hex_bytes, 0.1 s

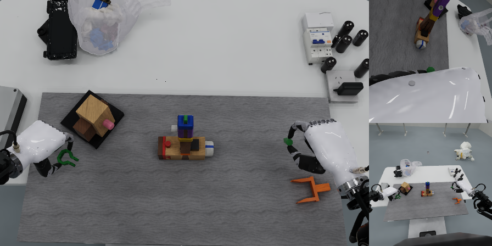R 226 770 255, -74 60 30, -3 -47 88, 13, tips -55 118 183, -63 158 202, -63 120 151, -83 124 141, -103 129 132. L -286 858 246, 33 94 -13, 44 -3 90, 35, tips 36 110 188, 38 181 198, 43 127 147, 64 131 139, 85 135 132. Camera 977, 0 93 36, 100 0 0

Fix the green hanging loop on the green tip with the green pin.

82F81C8227F189E840FFF80080080080080080080080080080080080080080080078984E7C883280A8A5FFF800800800800800800800800800800800800800800800
